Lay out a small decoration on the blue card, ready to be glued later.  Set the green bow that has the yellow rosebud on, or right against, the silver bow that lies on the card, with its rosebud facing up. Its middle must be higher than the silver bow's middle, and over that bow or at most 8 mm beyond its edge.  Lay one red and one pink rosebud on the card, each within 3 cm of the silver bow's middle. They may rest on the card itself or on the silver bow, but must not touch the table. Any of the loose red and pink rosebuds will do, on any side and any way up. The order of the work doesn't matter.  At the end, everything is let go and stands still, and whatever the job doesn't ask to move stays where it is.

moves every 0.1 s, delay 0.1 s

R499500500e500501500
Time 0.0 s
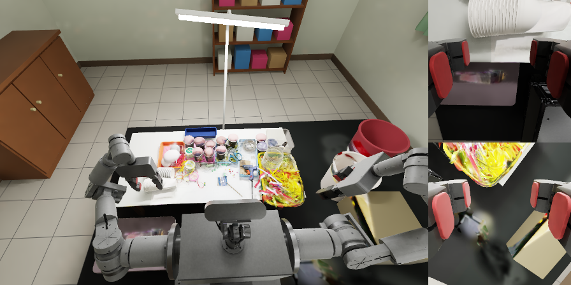C552 R636713352499596528576483563106e682651295 L403761374502600503600498503106e366699340

R492501501500501503500e501503499
R487503502500503506500e503505497
R482503503500504509500e504508495
R477503504500506511500e505510494
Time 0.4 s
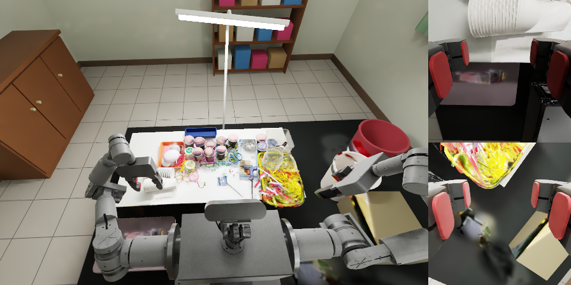C552 R633714353495596528579486560106e683653295 L403761374502600503600498503106e366699340

R473503506500507514500e506512494
R468503507500508516500e507516493
R464501509500510518500e507517492
R460497511499511521500e507519491
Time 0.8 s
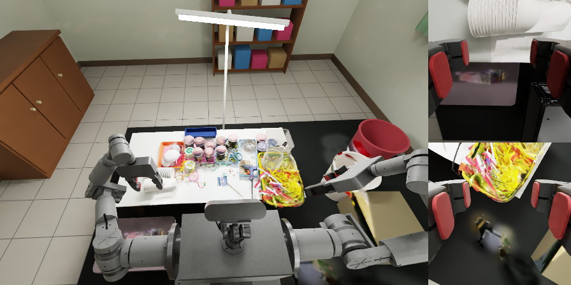C552 R621716355478593529587505548106e686659292 L403761374502600503600498503106e366699340

R457493512498512523500e507521491
R455489514498513525500e506523490
R454484516497514527500e506525490
R453477518495514529500e505527491
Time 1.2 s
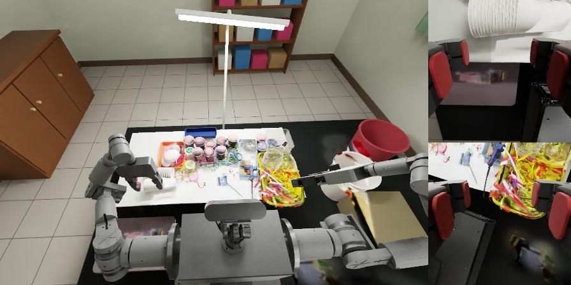C552 R603713361453582532588539529106e689668288 L403761374502600503600498503106e366699340

R454470521494515531500e504529491
R456463523493515533500e504532491
R460455525492515535500e502534491
R466448526490514537500e501535491
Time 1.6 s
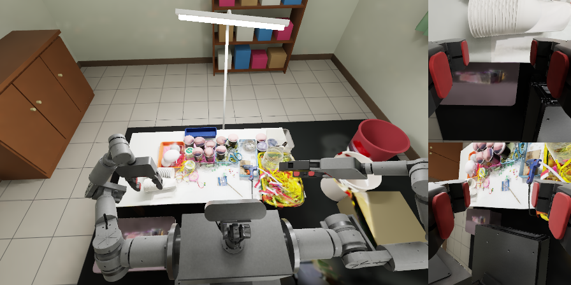C552 R584699370428558537564577504106e690681284 L403761374502600503600498503106e366699340

R473443528489513539500e499536492
R482437531487513541500e497539493
R492432532486511542500e495541497
R503429532486510544500e493541498
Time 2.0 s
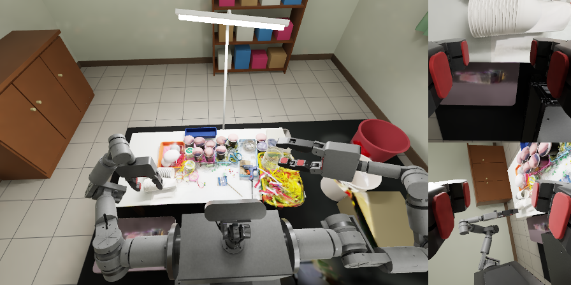C552 R575676382413520544510597476106e689697282 L403761374502600503600498503106e366699340

R514431533484508545500e490541498
R526436536483506546500e488540501
R535440536483504547500e486540503
R545448538482501549500e484540505
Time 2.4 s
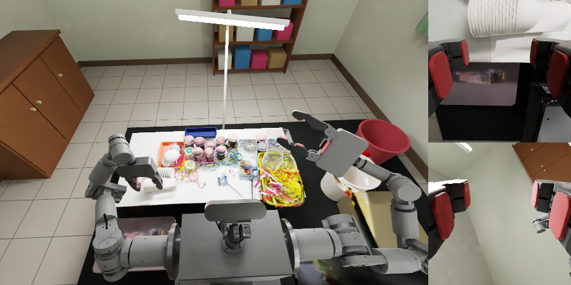C552 R583649397419476554448571453106e684714282 L403761374502600503600498503106e366699340

R552459539482499549500e482539507
R558471541481498549500e479538508
R561484542482496549500e477536510
R561498543483494550500e475535511
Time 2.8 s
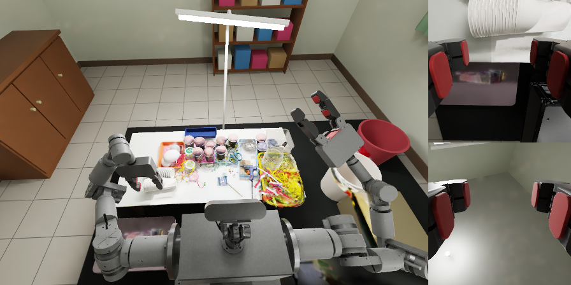C552 R603636415446446564422505438106e676730285 L403761374502600503600498503106e366699340

R557514544482493550500e474533512
R551528545483492549500e472531513
R542540545484491547500e471529515
R530553544484490547500e471525515
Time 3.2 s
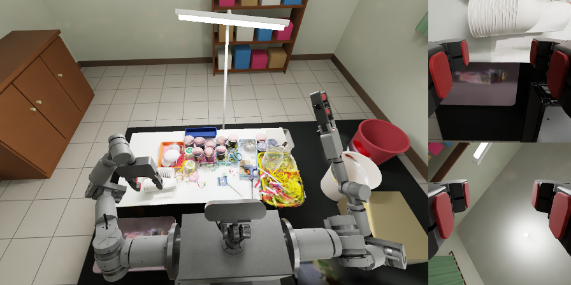C552 R622647435479440577453437438106e664743290 L403761374502600503600498503106e366699340

R519562542484491546500e469524516
R506570539484491545500e468521516
R491576536484490544500e467519516
R477579531484491541500e467516517
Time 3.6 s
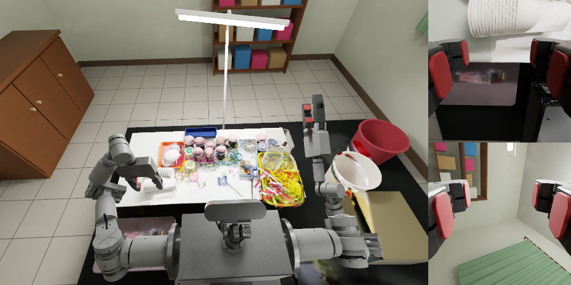C552 R624675452502456590512411456106e651752296 L403761374502600503600498503106e366699340

R465580525484491539500e468514517
R455579518484492537500e468511516
R446577511484493535500e468510516
R439573504484493532500e468507516
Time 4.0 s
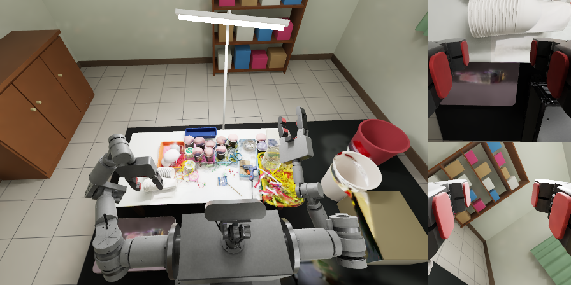C552 R604707459506483598562424483106e637758303 L403761374502600503600498503106e366699340

R434569496483494529500e469506515
R431565489483495527500e470504515
R431559483484495524500e472502513
R433554478485496521500e474501511
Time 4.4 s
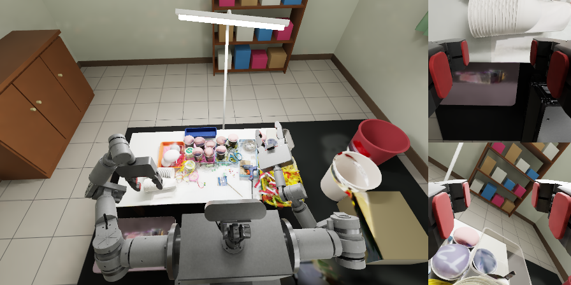C552 R575733454499509600587452505106e625759308 L403761374502600503600498503106e366699340

R436549473485497519500e475500510
R440544470486497517500e476499509
R445540468487498514500e479499508
R452535467488498512500e479498508
